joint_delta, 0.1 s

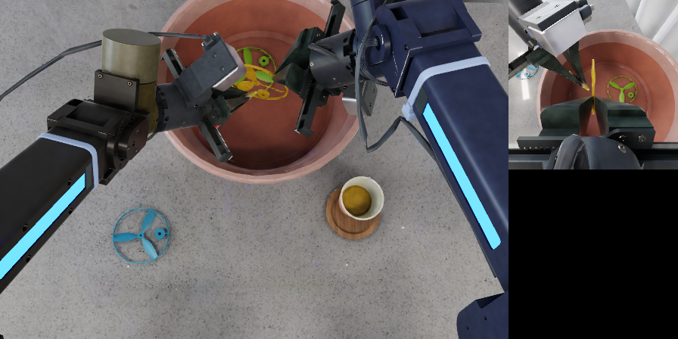R joints 13 138 120 -52 -33 127, 506 -37 204, 15 60 -79, 96 -29 -3, 4. L joints -15 130 85 -4 38 31, 493 15 161, 34 -72 -60, 88 47 -7, 8. Camera 252 -6 771, 22 0 -97, 0 -100 0

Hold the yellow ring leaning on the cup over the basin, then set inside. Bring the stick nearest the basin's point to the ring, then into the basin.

R500499496504499499496 L500497500519507501492
